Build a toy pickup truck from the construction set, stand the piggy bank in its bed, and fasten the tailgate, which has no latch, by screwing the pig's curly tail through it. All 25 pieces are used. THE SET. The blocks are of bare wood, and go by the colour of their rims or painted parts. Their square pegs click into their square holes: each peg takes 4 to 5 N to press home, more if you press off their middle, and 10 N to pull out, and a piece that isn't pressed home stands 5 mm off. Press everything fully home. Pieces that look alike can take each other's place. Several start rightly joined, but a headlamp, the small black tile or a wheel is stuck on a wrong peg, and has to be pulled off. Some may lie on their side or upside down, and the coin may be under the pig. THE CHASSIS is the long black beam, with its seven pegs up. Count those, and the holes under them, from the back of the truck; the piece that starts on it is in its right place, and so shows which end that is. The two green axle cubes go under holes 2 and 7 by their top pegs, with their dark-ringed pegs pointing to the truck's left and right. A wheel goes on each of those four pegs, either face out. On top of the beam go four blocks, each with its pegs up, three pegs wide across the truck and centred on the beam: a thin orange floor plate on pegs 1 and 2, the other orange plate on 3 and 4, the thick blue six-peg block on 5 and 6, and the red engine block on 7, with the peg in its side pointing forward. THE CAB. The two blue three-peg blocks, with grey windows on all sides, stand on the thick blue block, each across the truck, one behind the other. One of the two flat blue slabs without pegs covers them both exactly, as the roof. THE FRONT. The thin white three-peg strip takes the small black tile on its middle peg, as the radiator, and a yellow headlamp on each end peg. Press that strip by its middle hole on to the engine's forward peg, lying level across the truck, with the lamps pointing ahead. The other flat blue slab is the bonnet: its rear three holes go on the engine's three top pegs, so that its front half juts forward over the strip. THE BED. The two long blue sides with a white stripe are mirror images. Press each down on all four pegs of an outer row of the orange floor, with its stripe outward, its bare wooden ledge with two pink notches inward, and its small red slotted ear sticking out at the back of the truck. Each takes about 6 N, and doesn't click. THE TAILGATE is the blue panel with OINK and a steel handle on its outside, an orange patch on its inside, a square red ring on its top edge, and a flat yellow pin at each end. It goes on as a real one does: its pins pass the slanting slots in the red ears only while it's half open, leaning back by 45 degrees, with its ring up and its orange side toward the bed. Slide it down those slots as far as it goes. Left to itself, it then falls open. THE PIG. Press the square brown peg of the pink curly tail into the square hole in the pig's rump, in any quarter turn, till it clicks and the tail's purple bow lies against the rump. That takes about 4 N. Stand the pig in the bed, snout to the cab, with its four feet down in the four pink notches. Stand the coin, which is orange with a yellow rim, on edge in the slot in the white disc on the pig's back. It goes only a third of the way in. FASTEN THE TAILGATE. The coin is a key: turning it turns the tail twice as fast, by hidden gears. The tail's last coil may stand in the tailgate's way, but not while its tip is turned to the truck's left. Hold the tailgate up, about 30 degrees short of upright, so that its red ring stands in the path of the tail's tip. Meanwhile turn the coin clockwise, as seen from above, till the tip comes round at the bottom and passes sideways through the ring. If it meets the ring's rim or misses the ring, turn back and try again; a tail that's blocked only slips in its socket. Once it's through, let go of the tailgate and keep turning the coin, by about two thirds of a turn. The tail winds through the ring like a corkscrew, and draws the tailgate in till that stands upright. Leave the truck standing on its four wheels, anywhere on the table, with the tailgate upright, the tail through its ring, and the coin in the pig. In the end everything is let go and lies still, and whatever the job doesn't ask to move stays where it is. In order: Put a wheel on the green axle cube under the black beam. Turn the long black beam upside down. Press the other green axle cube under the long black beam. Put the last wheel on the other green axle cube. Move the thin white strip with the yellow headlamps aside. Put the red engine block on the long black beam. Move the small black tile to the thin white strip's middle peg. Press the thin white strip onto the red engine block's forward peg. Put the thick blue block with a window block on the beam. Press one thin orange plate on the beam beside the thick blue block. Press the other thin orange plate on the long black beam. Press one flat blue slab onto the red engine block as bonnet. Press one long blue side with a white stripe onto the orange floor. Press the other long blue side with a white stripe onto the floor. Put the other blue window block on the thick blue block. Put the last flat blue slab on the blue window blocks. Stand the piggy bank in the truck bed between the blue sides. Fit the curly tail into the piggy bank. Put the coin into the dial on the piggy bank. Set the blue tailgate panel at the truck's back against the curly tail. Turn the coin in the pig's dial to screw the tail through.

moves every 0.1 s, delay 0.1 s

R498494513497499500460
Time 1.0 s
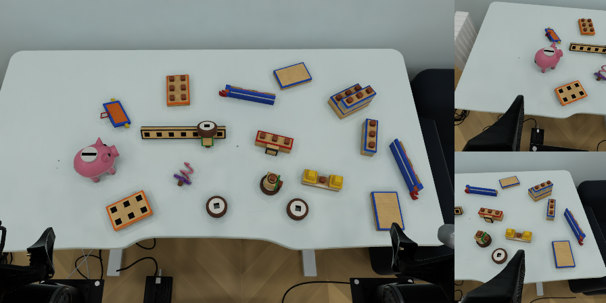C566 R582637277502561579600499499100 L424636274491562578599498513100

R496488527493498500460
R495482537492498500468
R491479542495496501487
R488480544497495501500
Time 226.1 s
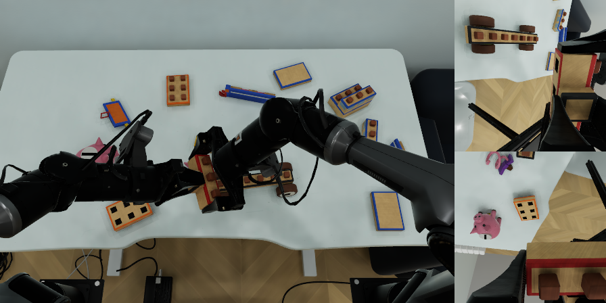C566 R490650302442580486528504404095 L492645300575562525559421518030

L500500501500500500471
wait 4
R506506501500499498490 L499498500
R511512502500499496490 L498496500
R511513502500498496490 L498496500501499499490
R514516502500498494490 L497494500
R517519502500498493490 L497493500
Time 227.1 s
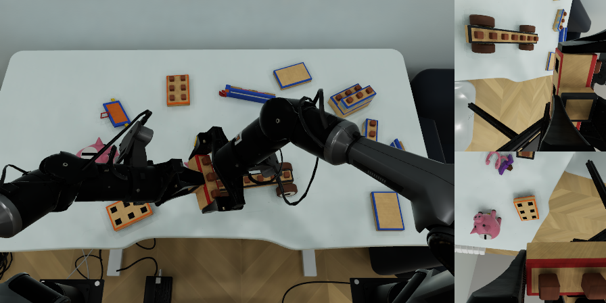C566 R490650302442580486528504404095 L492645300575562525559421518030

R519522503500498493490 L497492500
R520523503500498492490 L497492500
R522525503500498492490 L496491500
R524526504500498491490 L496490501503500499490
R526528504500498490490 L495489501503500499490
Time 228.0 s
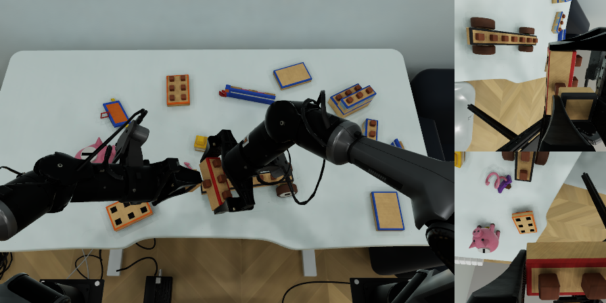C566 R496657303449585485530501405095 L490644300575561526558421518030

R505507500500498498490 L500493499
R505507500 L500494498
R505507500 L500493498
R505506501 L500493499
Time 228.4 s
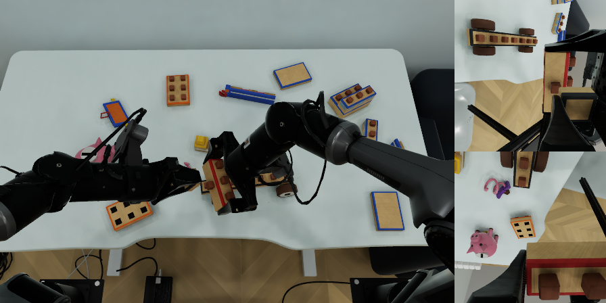C566 R497658302449585485530502405095 L490644300574561526559421518030

R504506501 L500494499
R504506501 L500494499
R504506501 L501494499
R504506501 L501494498
R504506501 L501494498
R504505501 L500494499
R503504500 L500494499
R502502499 L500494499
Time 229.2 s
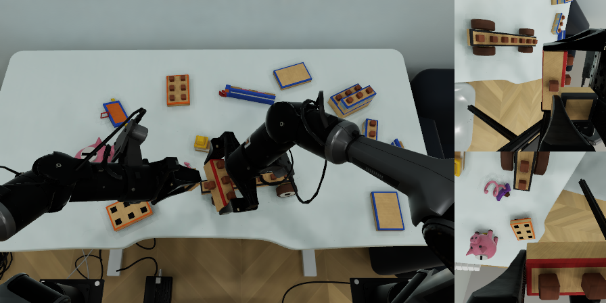C566 R497659303450585485531501405095 L490644300574561527559421518030

R502502499 L501494498
R501502499 L501494498
R501502499 L500494499
R501501499 L500494499
R501501499 L500494499
R501501499 L501494498
R501501499 L501494498
L500494498
L500494499
L500494499
L501494498
R513496507502500499490 L504497501503505501490
R524491515505500499490 L506500504505509504490
R529488518507500499490 L507501505506511505490
R533489519510499499490 L508502505507513506490
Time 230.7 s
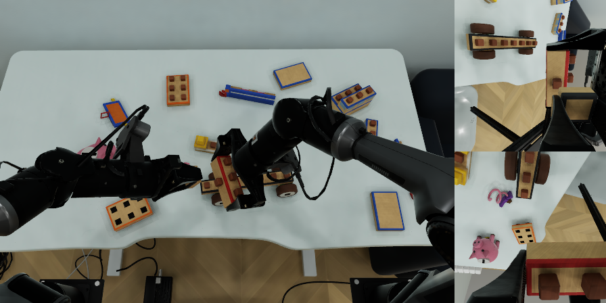C566 R503658307451587488531504405095 L491645302574563525562422513030

R536493519511499499490 L509502504508515506490
R535496518510498498490 L508501503507515506490
R537498518511498498490 L508501503507515506490
R538498519512499497490 L508501504507516506490
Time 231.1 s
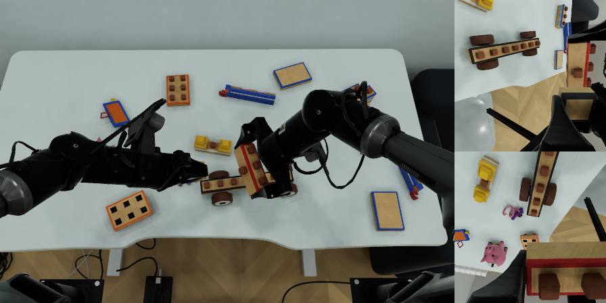C566 R513657311453588494532510406095 L493646304573566521567426500030

R536499517512499497490 L507502503507515506490
R537499517513499496490 L506503504507515506490
R539500516513498496490 L506504504507515507490
R538500515513498496490 L506504504507514506490
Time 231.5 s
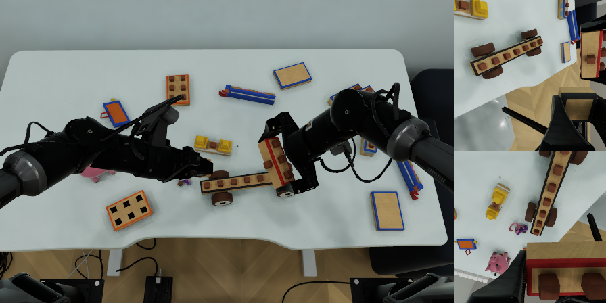C566 R527658315457590503534519408095 L495648307570570515571432483030

R540501513513498495490 L506504505507515506490
R541501512513498494490 L505505505507515506490
R539501511512498494490 L505505505507515506490
R540502509512498493490 L504506505507515506490
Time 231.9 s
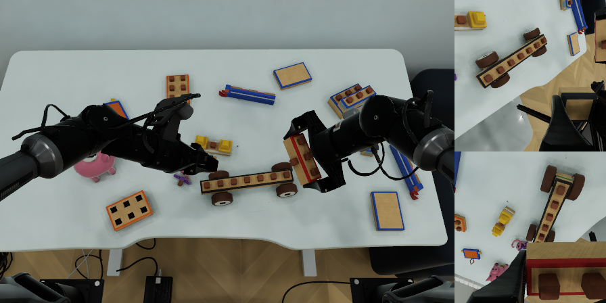C566 R539659317462592510537525411095 L497650309568573511572437470030

R542502507512497492490 L504507506507515507490
R540502505511497492490 L503506506506514506490
R526500505509498495490 L503508508507516507490
R512498505506499497490 L503510510508518508490
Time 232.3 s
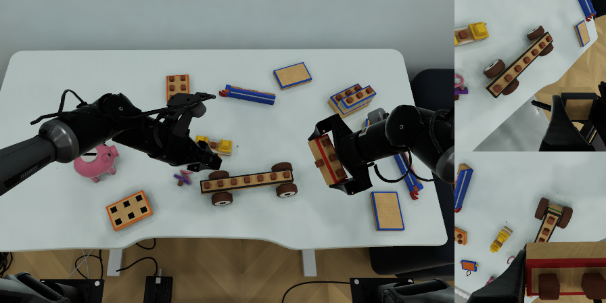C566 R553661317469593518542530414095 L498654313564577506570445454030

R504496506505499499490 L503513511509520510490
R502496506504500499490 L502514512509521510490
R501496506504500500490 L501515513508521510490
R501496506504500500490 L500516514508521510490
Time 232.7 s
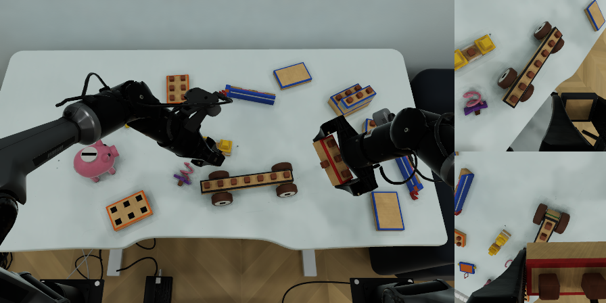C566 R553661317470593519543531415095 L499659317556583500563457436030

R501496506504500500490 L500517514508520511490
R501496505504500500490 L499517514509520511490
R501496505504501500490 L498518515508520511490
R500496505503501500490 L497518516508520511490
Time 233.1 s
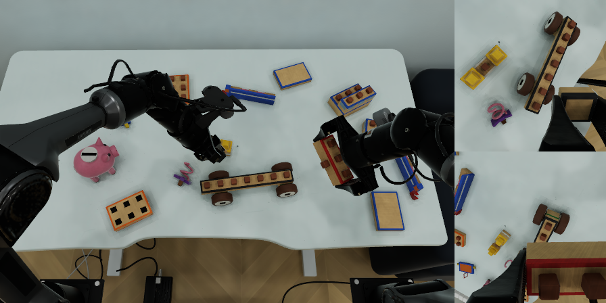C566 R553661317470593519543531415095 L499666323547588497552470420030

R500496506503501500490 L497519517508520511490
R500496506503501500490 L496519517508520511490
R500496506503501500490 L496519518508520511490
R500496506503501500490 L495519519507520512490
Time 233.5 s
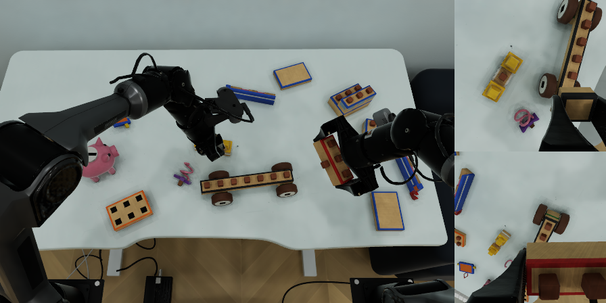C566 R553661317470593519543531415095 L499674329536593495536482409030

R500496506503501500490 L494520519507520512490
R500496506503501500490 L494521519507520513490
R500496505503501500490 L493521520507520513490
R500496505 L493521521507519513490
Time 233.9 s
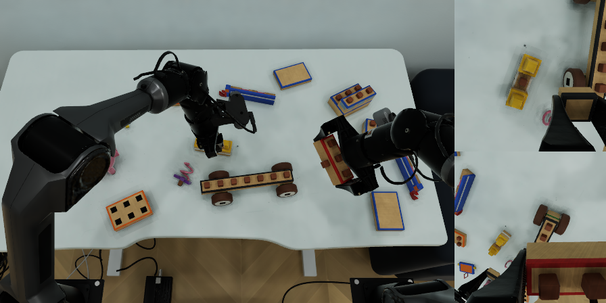C566 R554661318470593520543532416095 L497682335523597496517492402030

R499497503 L492521520507518513490
R499498502 L493520519506517512490
R499498502 L494514515505513510490
R500498502 L494511511504510508490
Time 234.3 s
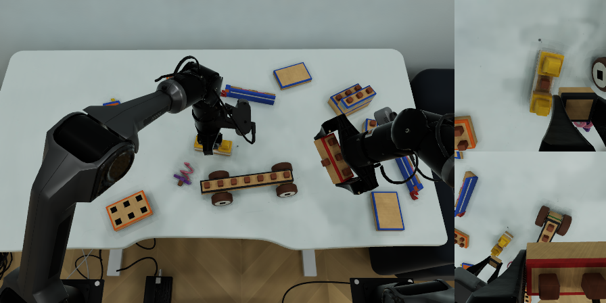C566 R554661318470593521542532415095 L496691341511599498498498400030

R500498502 L495508509503508506490
R499498502 L496507508502506505490
R499498502 L497506507502505504490
R499498502 L497504506502504504490
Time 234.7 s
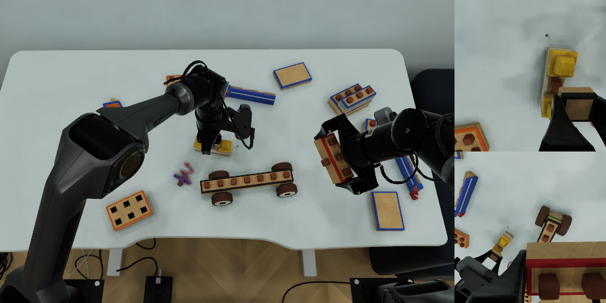C566 R554661318470593521542532415095 L495695343507600499492500400030

R499498502 L497503505502504504490
R499498502 L497503506503504504490
R499498502 L497503506503504504490
R500498502 L498501505502503503490
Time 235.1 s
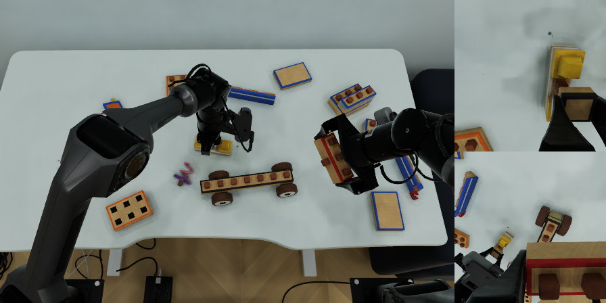C566 R554661319470593521542533415095 L494698344503600500488500401031

L499498505502502502490
L499495504
L499494504
L499494503
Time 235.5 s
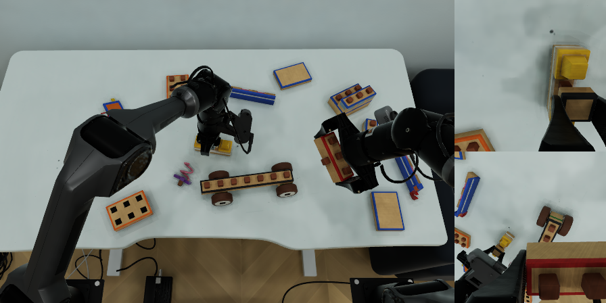C566 R554660319470593522542533416095 L494699345503600500486501401031

L499494503
L499494503
L499495503
L499495503
L499494503
L499494503
L499495503
L499495502
L499495502
L499495502
L499495502
L499495502
L499495502
L499495502
L499496501
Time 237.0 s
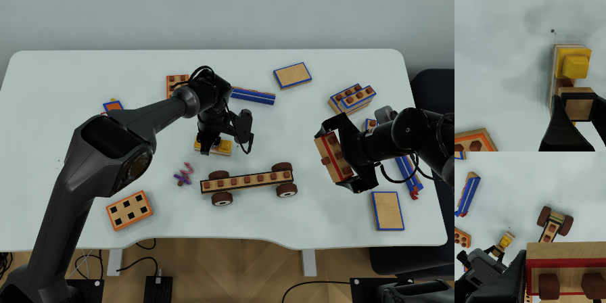C566 R554660319470593522542533416095 L494699345502600501485501401031

L500496501
L500496501
L500496501
L500496501
L500497501
L500497501
L500497501
L500497500
L499501500
L500504500500500499490
L500507499
L500507499
L499509499500500498490
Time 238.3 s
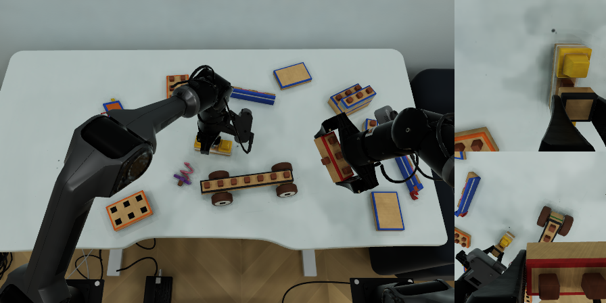C566 R554660319470593522542533416095 L494698345502600501485501401031

L500511499
L500512499
L500510499
L499507499
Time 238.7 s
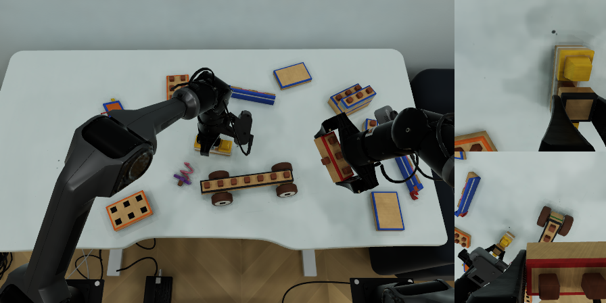C566 R554660319470593522542533416095 L494700345502600502484502401031

L499505499
L499505499
L499505499
L499505499
L499505499
L499505499
L499504500
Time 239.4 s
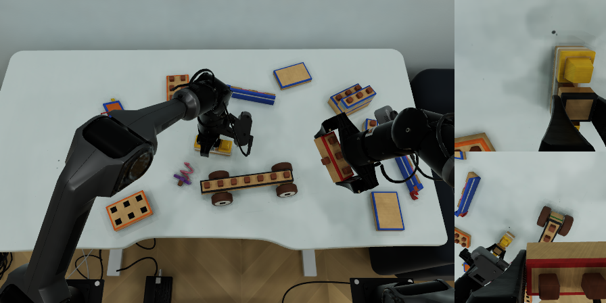C566 R554660319470593522542533416095 L494701345502600502484502401031

L500502500
hold
hold
hold
L501501499
L502502499
L502502499
L502501499
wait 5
L501502499
L500504499
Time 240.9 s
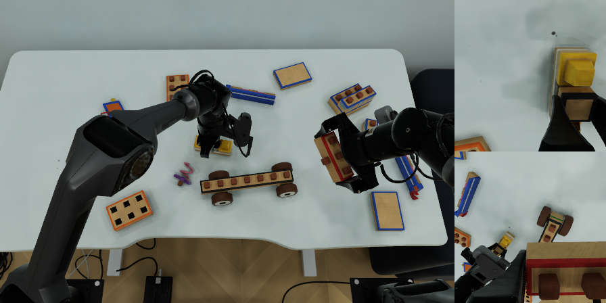C566 R554660319470593522542533416095 L494702345503600501485501401031

L500505500
L501506500
L500504500
L500502500
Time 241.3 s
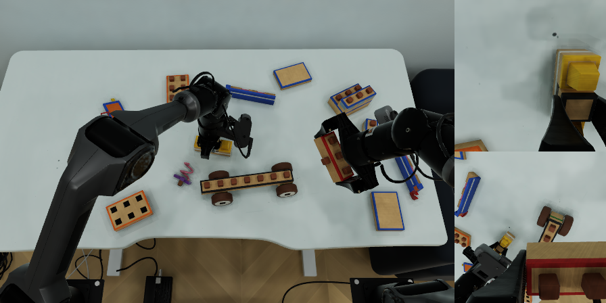C566 R554660319470593522542533416095 L494704345503600501485501401031

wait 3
L499502498500499501490
L498505496499499502490
L498506496
L497509494
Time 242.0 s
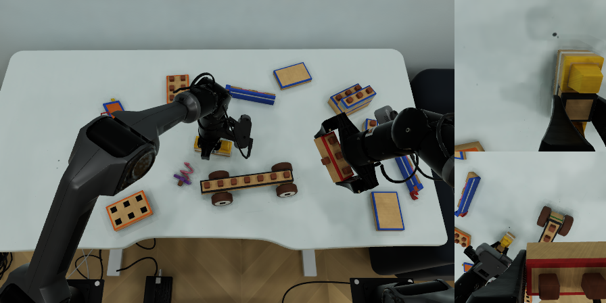C566 R554660319470593522542533416095 L494704344503600501486501401031

L495512493498500503490
L494515491497501503490
L494517490496501504490
L493520488496501504490
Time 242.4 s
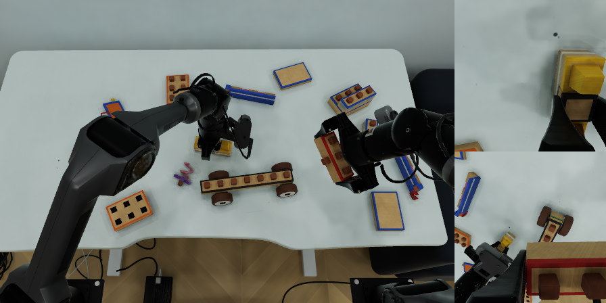C566 R554660319470593522542533416095 L494705344503600501486502401031

L492519488496501504490
L491522487495501504490
L490525485494501505490
L489528483494501505490
L488528482494501505490
L487531481493501506490
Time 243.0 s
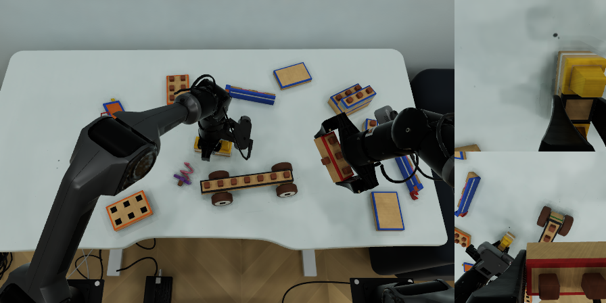C566 R554660319470593522542533416095 L494706344503600501486501401031

L486533479492501506490
L485535478492501507490
L483538475491501507490
L482541473490501508490
L482541474490501508490
L481543472489501508490
L479546470489501508490
L500500500500500500490
hold
L497507496
L497508495
L498504497499500501514
L499500499499500500513
L499500498499500500511
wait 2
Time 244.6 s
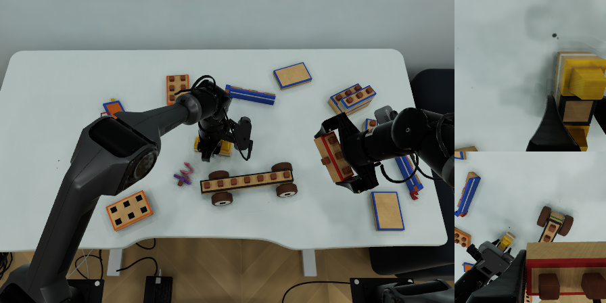C566 R554660319470593522542533416095 L494706344503600500486501401042

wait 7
L500501502
L501505502501500500500
L501508502
L501510501501501500500
L501510501
L501508501
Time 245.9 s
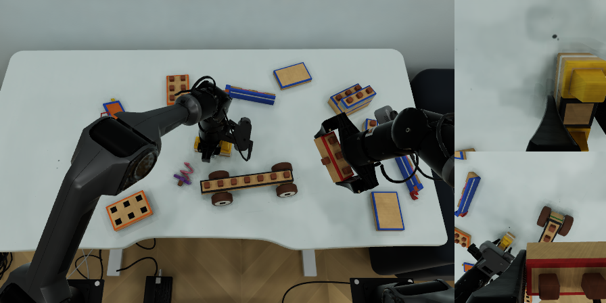C566 R554660319470593522542533416095 L494707344503600501486501401042

L500507500
L500505500
L500504501
L500504500
L500504500
L500504500
L500504500
L500504500
L500504500
L500504500
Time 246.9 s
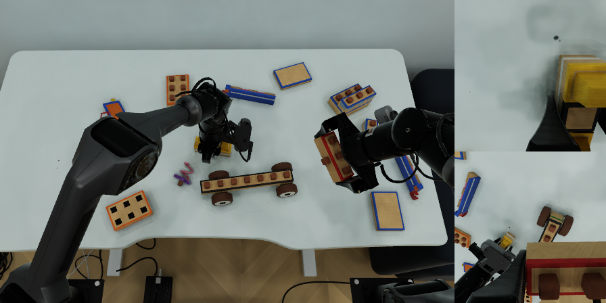C566 R554660319470593522542533416095 L494709344503600501486501401042

L500502500
hold
hold
hold
L500500501501500500460
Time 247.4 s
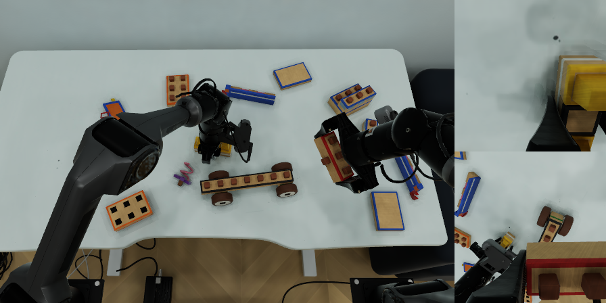C566 R554660319470593522542533416095 L494709344503600501486501401042

L500500501501500500460
L500500500501500500471
L500500500500500500470
L500500500500500500470
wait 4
R485499496498498505490 L494491504501499501490
R470499492495497510490 L488482508501498501490
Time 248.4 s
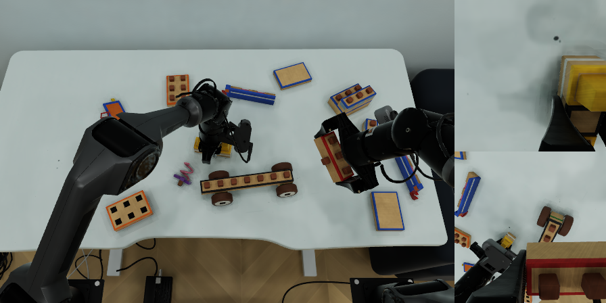C566 R553660319470593522543533416095 L494709344503600501486501401031

R465499491494497511490 L486479509501497501490
R462499488492496512490 L477474515501495501490
R462499486491496512490 L468473518501493502490
R461498485491496512490 L463473519501493502490
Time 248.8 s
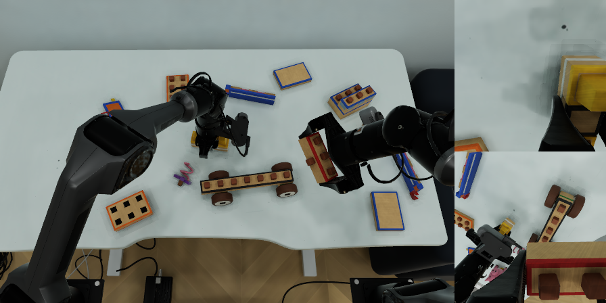C566 R544659317460590518541535416095 L491704347503600503488504401031

R461497484491496513490 L462470518502494503490
R461496484490496513490 L463468516502495503490
R461495484490496513490 L464467514502496503490
R461493483490496513490 L467464511503497503490
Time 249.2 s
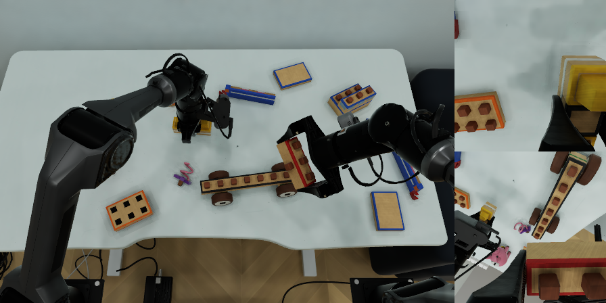C566 R531657313446584508540534415095 L479695354501600507496507400031

R461492482490496513490 L468462509504498503490
R462491482491496513490 L469460507504499503490
R463489482491496513490 L473458504505501502490
R463488482491496514490 L476455501505502502490
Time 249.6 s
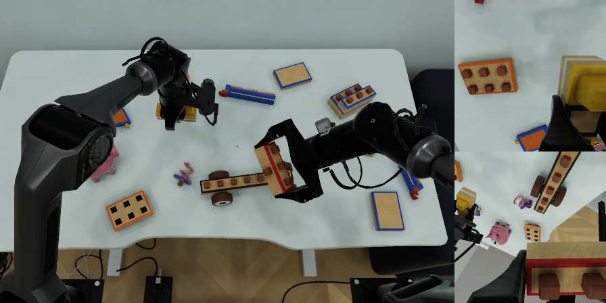C566 R520654309435576500539533414095 L471683357499599512497512401031

R463487482490496514490 L478455500505503501490
R463486482490496514490 L482454497506504501490
R464485482490496514490 L485453494506505501490
R465484482491496514490 L487454492506506501490
